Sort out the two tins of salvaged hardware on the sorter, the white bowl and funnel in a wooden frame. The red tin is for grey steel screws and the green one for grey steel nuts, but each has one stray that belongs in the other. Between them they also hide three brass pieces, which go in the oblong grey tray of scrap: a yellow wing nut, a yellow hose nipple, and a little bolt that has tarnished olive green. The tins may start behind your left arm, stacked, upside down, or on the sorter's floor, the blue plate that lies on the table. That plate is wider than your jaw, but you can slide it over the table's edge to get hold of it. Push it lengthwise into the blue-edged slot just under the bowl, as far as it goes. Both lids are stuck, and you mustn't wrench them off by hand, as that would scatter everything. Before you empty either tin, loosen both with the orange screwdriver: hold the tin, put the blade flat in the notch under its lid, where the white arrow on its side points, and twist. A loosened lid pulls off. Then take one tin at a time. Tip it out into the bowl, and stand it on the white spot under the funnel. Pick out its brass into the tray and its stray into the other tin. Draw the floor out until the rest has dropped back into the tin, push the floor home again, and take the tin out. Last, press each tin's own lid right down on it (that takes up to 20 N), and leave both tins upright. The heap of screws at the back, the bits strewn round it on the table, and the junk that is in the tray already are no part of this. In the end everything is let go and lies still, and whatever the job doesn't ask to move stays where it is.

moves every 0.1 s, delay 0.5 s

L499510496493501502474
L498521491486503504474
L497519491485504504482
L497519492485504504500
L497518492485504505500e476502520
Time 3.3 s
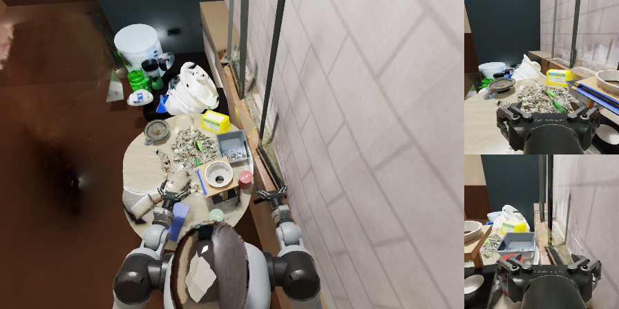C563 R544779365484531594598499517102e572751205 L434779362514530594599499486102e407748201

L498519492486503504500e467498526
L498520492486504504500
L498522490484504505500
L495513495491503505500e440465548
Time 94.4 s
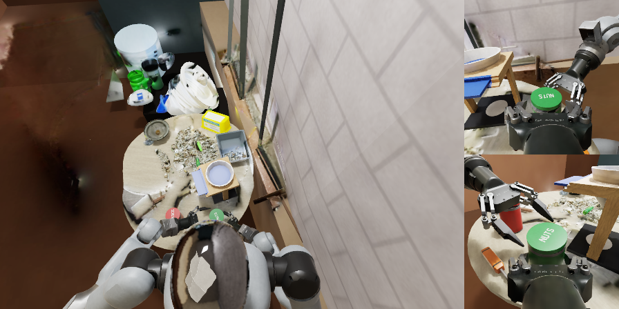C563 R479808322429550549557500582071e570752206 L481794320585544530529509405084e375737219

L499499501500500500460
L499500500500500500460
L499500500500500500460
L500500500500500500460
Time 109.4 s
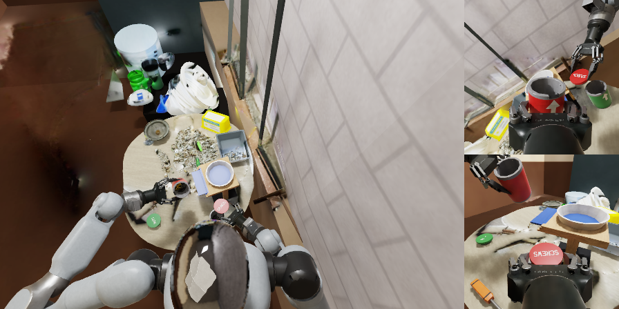C563 R488784331439547563571499570071e581748207 L449755345578546542510557418071e355706230

R510530501499493499490e509504510 L523502524515507509490
R506533499500490499490e512507515 L524503523515507509490e515468556
R505536498500488499490 L525502524515507509490e517479551
R504538497499487499490 L525500525515507508490
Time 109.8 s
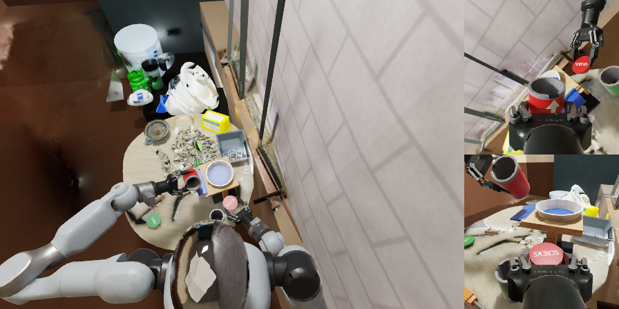C563 R498786335445546569579501562071e579745202 L460755355578546543494573432071e349692253

R503536499500489498490 L525499526515508508490
R501534499500491499490 L525500526515507508490
R500525498499495499490 L525499527516507508490
R503519500 L526499525515507508490
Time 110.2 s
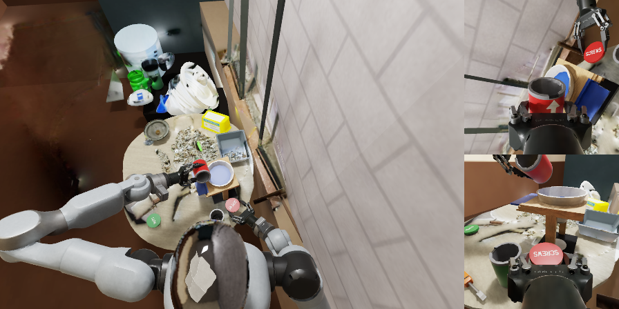C563 R500797335437546562570501571071e583747207 L470756365576547545476584451071e353674279

R500511499 L520499520514507508490e517499524
R500509499 L515499512514507507490e512502516
R499504500500500500515 L508501505513506506490
R500502501500500500515 L507500499512507505490
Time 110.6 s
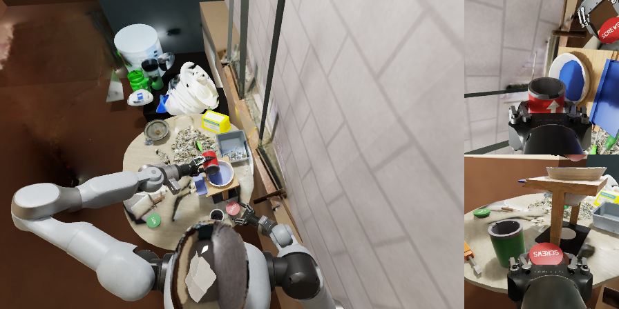C563 R500810334429547552559500581071e588750215 L480757375575548547461588473071e361668297

R503486499500500500464 L505501497510506505490
R505471497500501501460 L505500497509505504490
R507467497501501500466 L505499497508505503490
R509468499501502500467 L506499497508505503490
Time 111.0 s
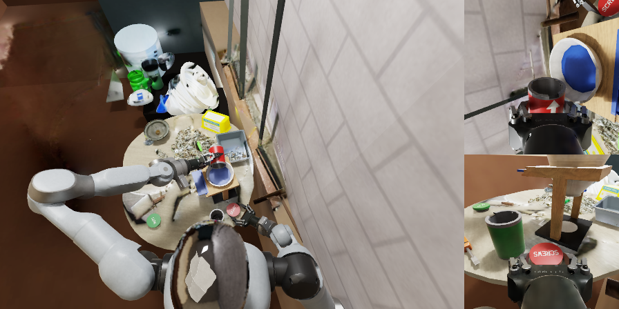C563 R501815334429548552559500581071e588751216 L486758382574547548449586493071e367667307

R511466502502504501467 L506499497508505504490
R511468503502505501490e495490484 L505499496508505504490
R511468502501505502490e494491484 L505498496508505503490
R512465503502505502490 L505499496509504502490
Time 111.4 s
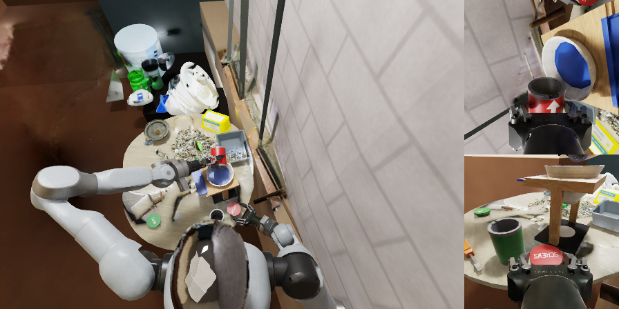C563 R502808333429547552559500580070e590748215 L488759381574546549442580512071e370666310

R512468504502505501490 L505498496509504501490e500505502
R510469506501505501490 L505501493509505501490e499507502
R510467509502504501490 L504500495511505501490
R507475508502503501490 L503499496508503501490
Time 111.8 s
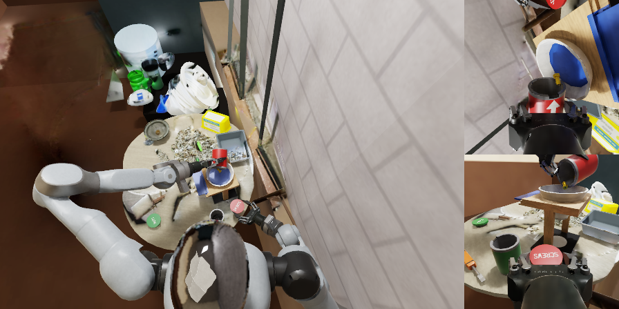C563 R506795334431545557564500577070e591744210 L489760380574545549438575525071e372665312

R503482511 L503500495508503501490
R501484515 L504499494510505501490
R501483515 L504501493508504500490e497511500
R500488512501499500490 L502499496507502499490e493514497
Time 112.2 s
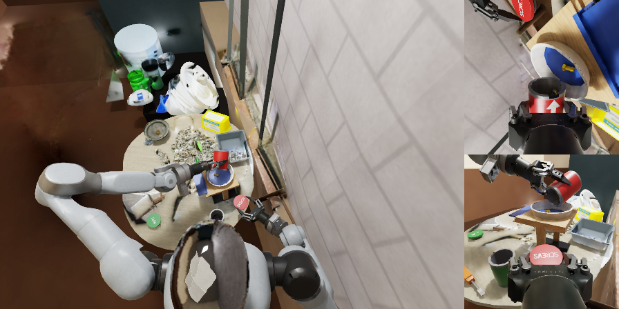C563 R510783336434542562569500573070e590741206 L490760379576541550438568539071e372667313

R499491511 L501497499506501499490
R500493511501499500490 L501497500505501499490
R499495508 L501497500505501499490e493511495
R499497507 L501498499504502499490e491514493
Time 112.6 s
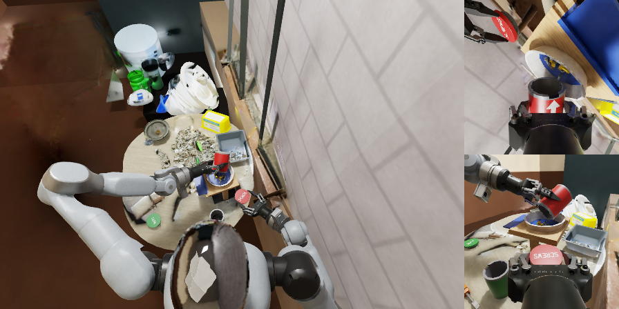C563 R511775341435542564571501571070e590743208 L491761377578536551439561551071e373668314

R499497506500499500490 L501497500503501499490
R499498504e508500509 L501496501
Re509498506 L501494498507501498490e493515494
L501493495513503496490e490524491
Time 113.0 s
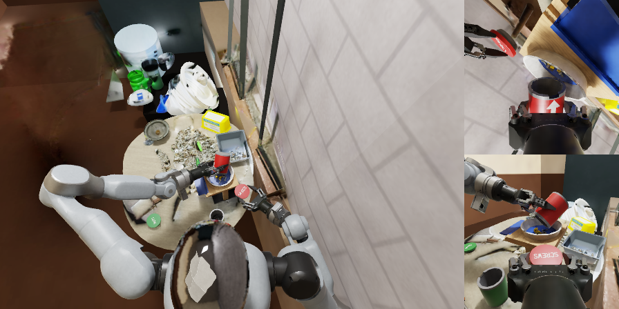C563 R511771346434541564570500572070e591746213 L492761375579532552440556557071e371672313

L499497498508501497490
L500498501
L502494502e497503497
L501495501e497503497
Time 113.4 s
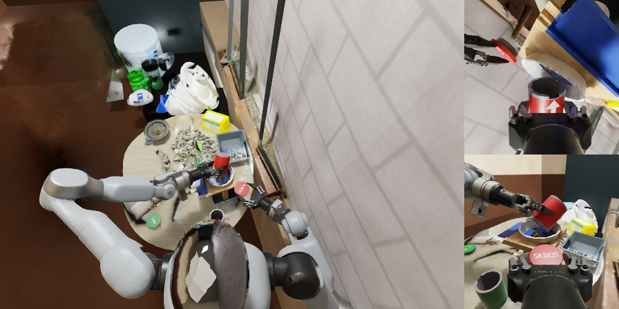C563 R511770348434540563569500572070e592748216 L492761375581529552442554561071e369676312

L501497500
L502497500
L502497500
L502496500
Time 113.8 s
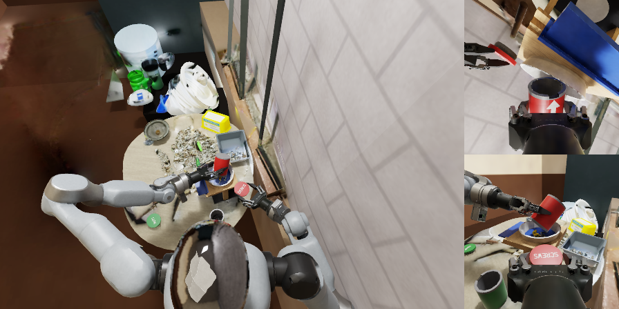C563 R510770348434541563569500572070e593747217 L491761374582523553444549566071e367682310

L502496500
L502497500
L502497500
L502496500
L502496500
L502497500
R503500491 L500487499493498497490
R506499483 L499477499485496494490
R504503481499499499490 L494476495484496493490
R499506482 L488486491484496494490e480501469
R493515484499497498490 L483494490484494495490e480504467
R487524486498497497490 L483494490484494494490
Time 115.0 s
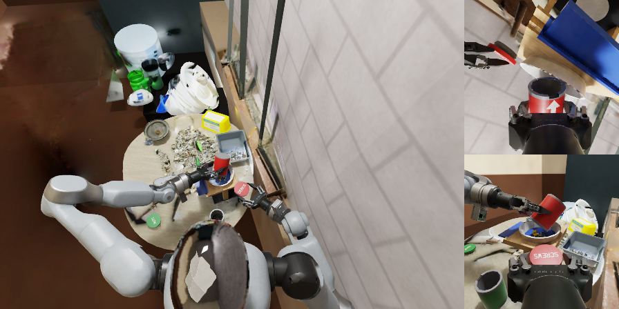C563 R511770347434540563569500572070e593747216 L491761374581524553443551564071e365682308

R485528487497497498490 L484494489484494494490
R484527488497496499490 L483493492484494495490
R488528492498497499490 L483494491484494495490
R490530494 L482493492484494494490
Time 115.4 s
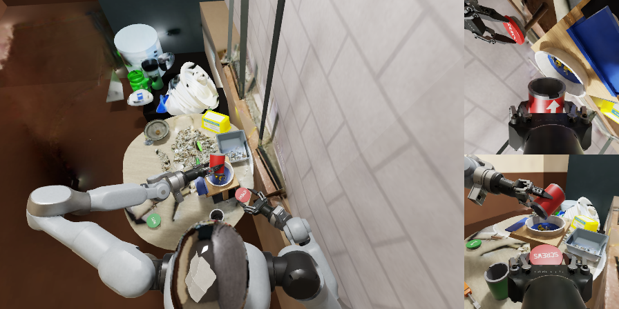C563 R511773340433542562568500573070e594742210 L485756372579530553444570544071e359681297

R492532496 L483495491484494494490
R494533498499500499490 L482494492485494495490
R495534500 L482495492484494495490
R495533501 L482496493485494494490
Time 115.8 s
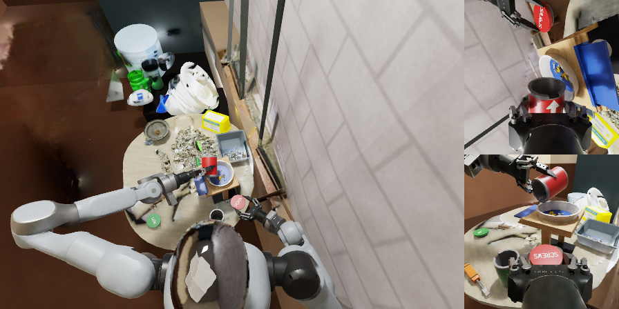C563 R506784335432546557564500577070e594742210 L477756368576538552446582518071e353682285

R496532500 L482498493486494493490
R497530500 L479501494485493492490
R498524500 L478503496486493491490
R500519500 L477504496486493491490
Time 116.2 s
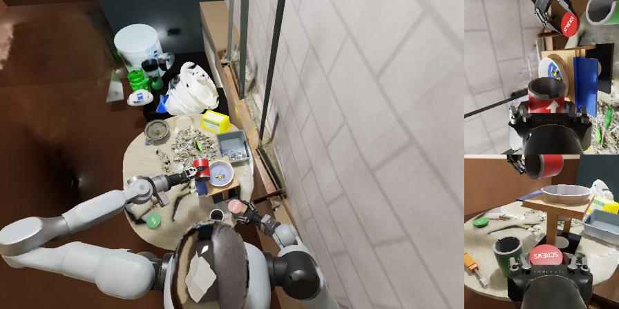C563 R503796334432548556564500577070e592744211 L469757365575544549452587494071e350683273

R500509501500500501517 L476508495486493490490
R500502500500500501517 L476509495487493490490
R500500500500500500514 L477512495486493489490
R500499500500500500505 L479513495487493489490
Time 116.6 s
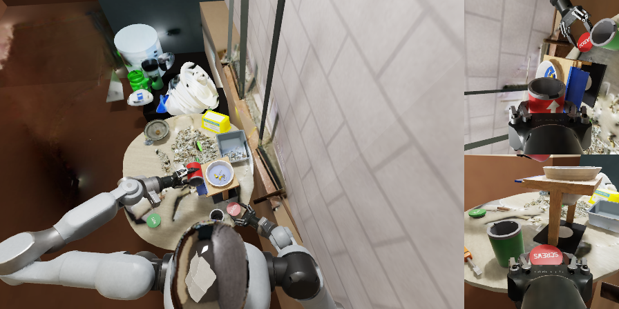C563 R501810334432548556564500577070e589748213 L460758360576547544465587466071e349686261

R502484498 L483514496489494491490
R504470496 L488513497490496493490e500495505
R505461496 L491511498490496493490e500495509
R503475498 L496505501495498496490
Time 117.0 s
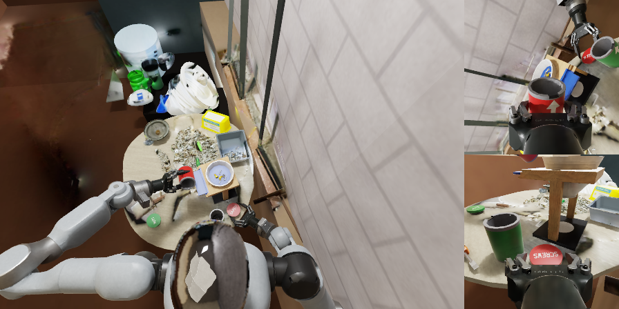C563 R501814334432547556564500577083e588749214 L451761357579544542483582446071e348688253

R501490500 L497510499492498495490
L498514498487496492490
L498525496484495492490
L501525497484496492490
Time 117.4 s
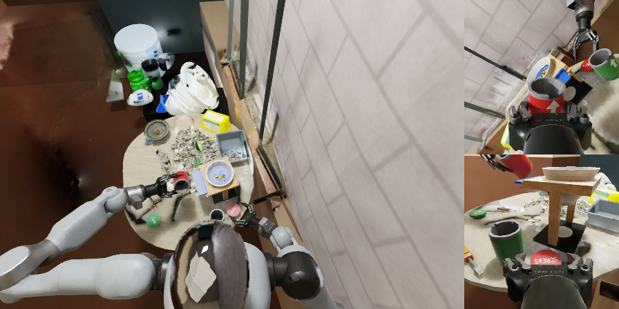C563 R502806333432548556564500577085e590747212 L445767354582540541499573431071e348688253

L505526498484497492490
L506528499483497492490
L507529498483497493490
L506529499483497493490
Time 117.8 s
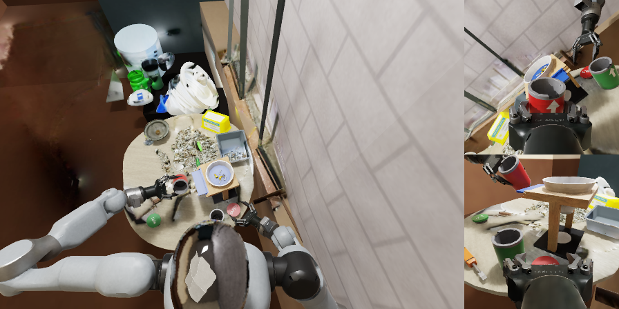C563 R502802333432547556564500577085e591745211 L444771353583538540508563423071e348687257

L507528500484497493490e508515527
L506526501487497496490e507517518
L505519502491496497490
L506513503493497497490
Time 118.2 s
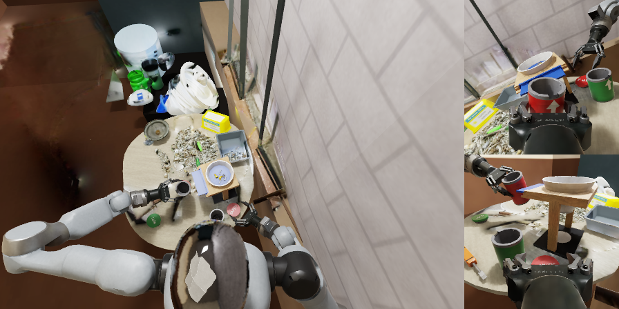C563 R503802333432547556564500577085e591745211 L446781352586536536521540411071e350687271

L505511502494498497490
L504510501495499498490
L503508501496499499490e501510499
L503507501497499499490e500511496
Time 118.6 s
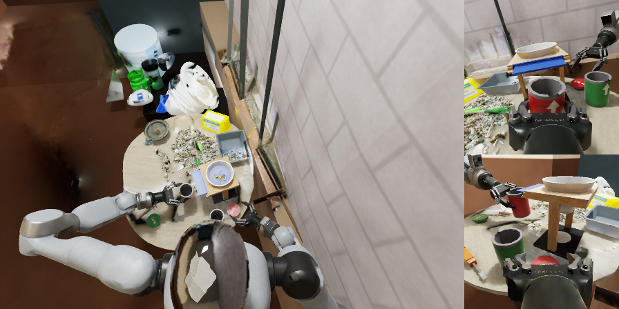C563 R503802333432547556564500577085e591745211 L448794352588535532529514405071e353692283

L502505503497498499490
L502506503497498499490
L505505502497499498490
L504502501
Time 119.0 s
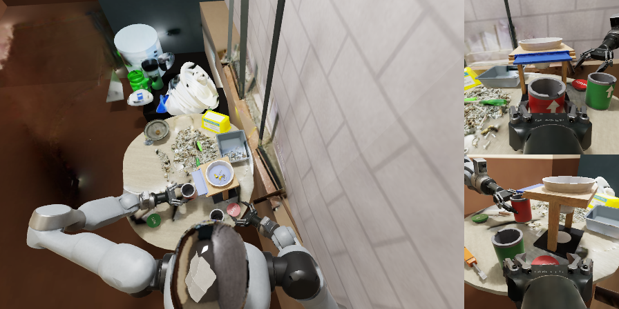C563 R503802333432547556564500577085e591745211 L450799352588534532532505406071e355695288

L502499502e499504496
L502498502e499503495
L500499502
hold
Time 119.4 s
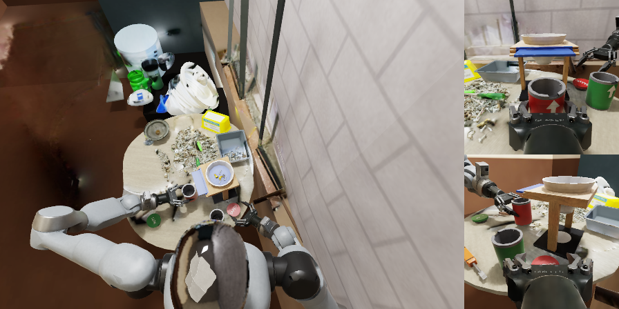C563 R503802333432547556564500577085e591745211 L451802352588535533535500406071e355698287

hold
L501498501
L501498501
L513500505
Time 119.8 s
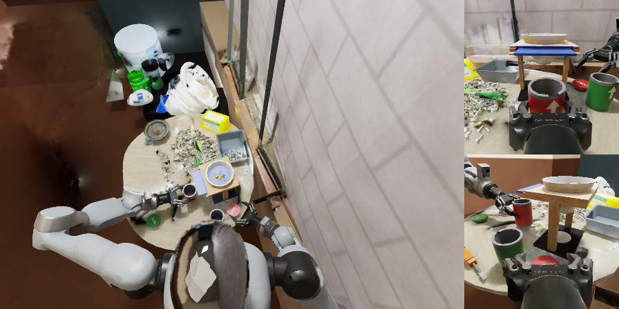C563 R503802333432547556564500577085e591745211 L451802353588534532535498406071e355700287

L525501509
L534499510
L534500509e507514509
L532500509e507516506
L532499509
L533498510
L534498508
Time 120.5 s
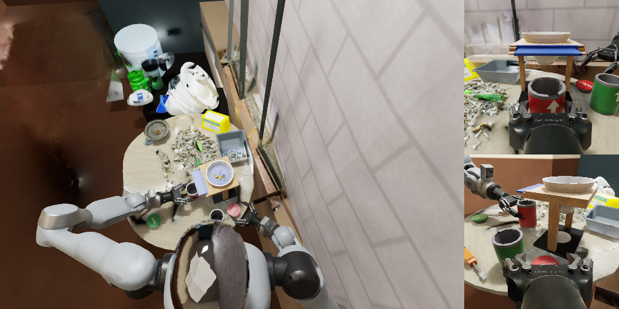C563 R503802333432547556564500577085e591745211 L455803355588535533536499407071e357701290

L533497509
L532497509e510514509
L532497510e511515508
L532498510
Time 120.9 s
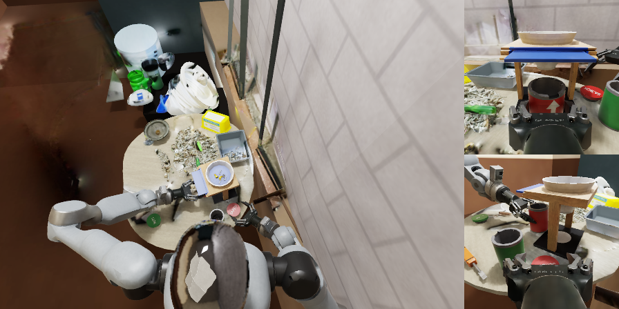C563 R503802333432547556564500577085e591745211 L467804360588535533536499407071e360706294

L524500508
L516502506
L506503504500500500518
L503501502500500500518
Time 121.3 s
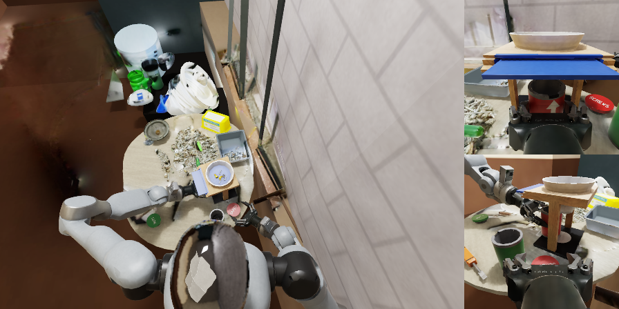C563 R503802333432547556564500577085e591745211 L481804364588535532535499406071e365711300

L501499501500500500515
hold
hold
hold
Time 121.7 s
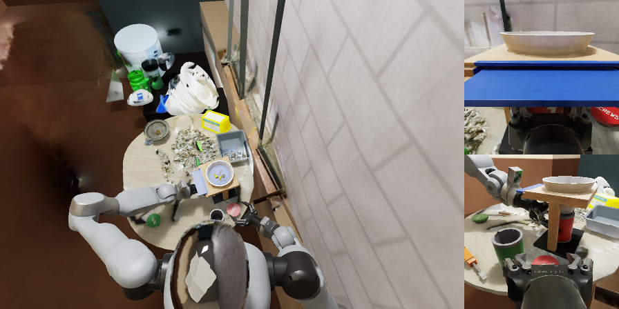C563 R503802333432547556564500577085e591745211 L489805367588534532535499406072e369715304

hold
L488498496
L474496491
L466494490
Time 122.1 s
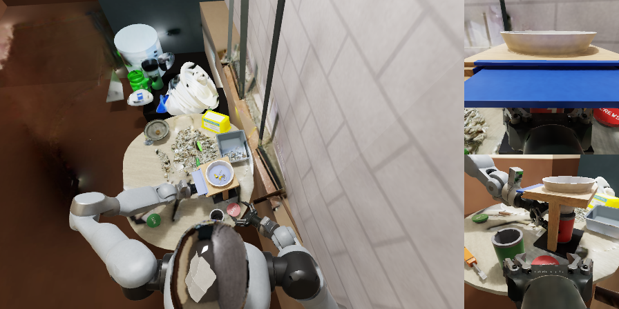C563 R503802333432547556564500577085e591745211 L490805367588534532535499406088e368715304

L468493488e481491474
L471487488500500501500e480488473
L472484489499499503500
L475480489499500503500
L476477490499500502500
L476478490499499503500
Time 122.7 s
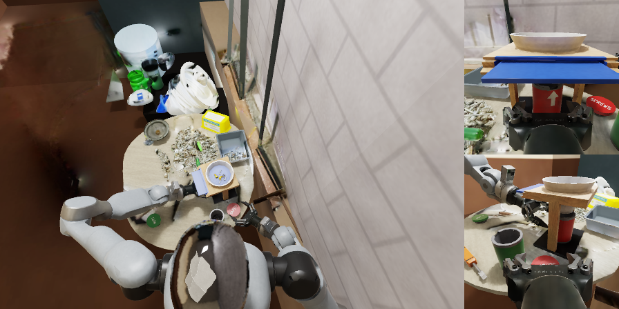C563 R503802333432547556564500577085e591745211 L481804365588534532535499406088e364712299

L476478490499499503500
L478477489499500503500
L478477491499500504500
L484475493498499508460
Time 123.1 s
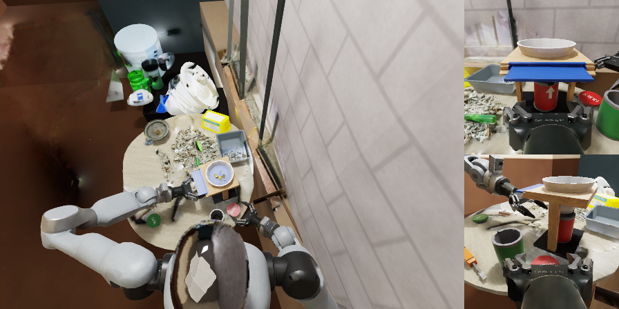C563 R503802333432547556564500577085e591745211 L467797359587538532535499407088e356704287

L489473495496498511460
L501468497495499513460
L506468499495499515468
L515468500495500515480
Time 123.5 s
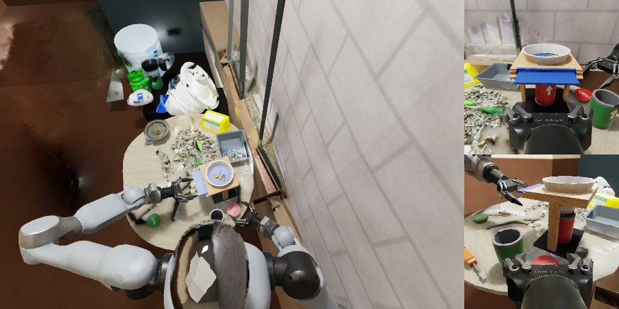C563 R503802333432547556564500577085e591745211 L456789355584544532537498407088e351696276

L520472501494499515490
L528475504495500515500
L531477505495500515500
L531478506495500515500e531429571
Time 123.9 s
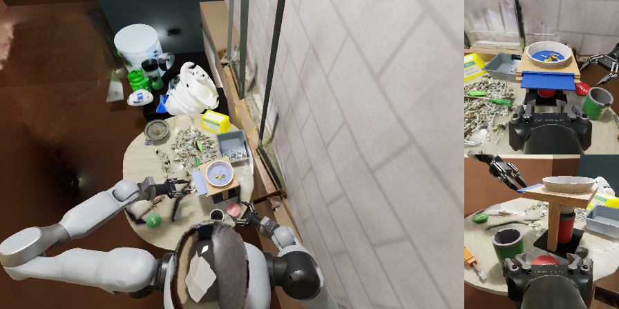C563 R503802333432547556564500577085e591745211 L450781354574559531540498408046e349690266

L525481507494499518500e554390574
L520481510494498521500e575378567
L515480517495497522500e591388548
L507487515499499512500
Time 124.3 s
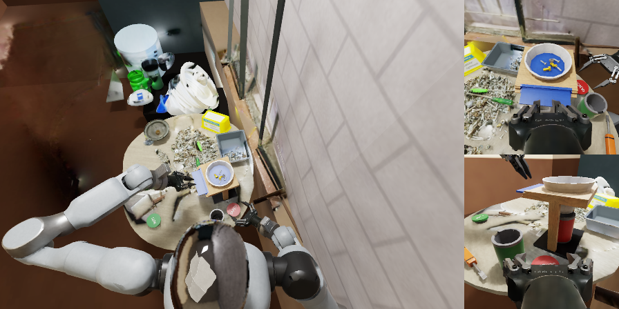C563 R503802333432547556564500577085e591745211 L459769355556579525543497410025e353685278

L498497510502500504500
L496503501
hold
hold
